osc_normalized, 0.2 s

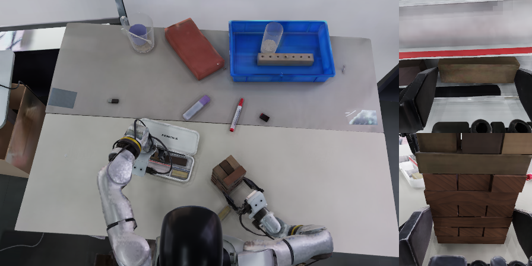R 227 -115 35, 75 64 -15, 65 -76 -2, 70. L 336 154 17, 9 -4 -99, 29 96 -1, 69. Camera -16 -16 1086, 37 1 -93, 1 -100 0

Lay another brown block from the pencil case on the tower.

[0.000, 0.000, 0.000, 0.000, 0.000, 0.000, -0.40, -0.012, -0.008, 0.001, 0.013, -0.001, -0.001, -0.41]
